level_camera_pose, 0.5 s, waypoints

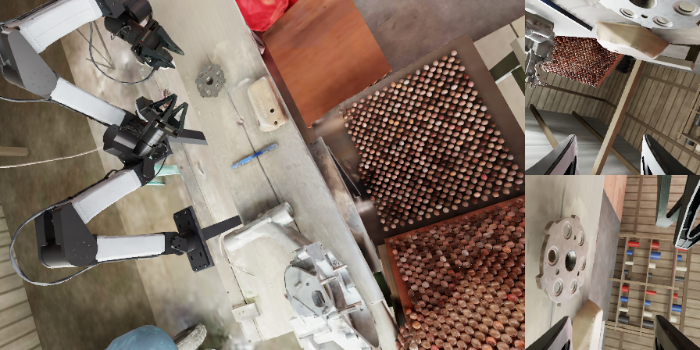R -525 599 167, 57 26 78, 14 -96 22, 52. L -506 564 276, 79 33 -51, 39 38 84, 41. Camera 704, -40 91 -5, 91 40 0
R369650292557526578514404522052 L374641319579533449539538584041

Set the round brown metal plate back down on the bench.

done
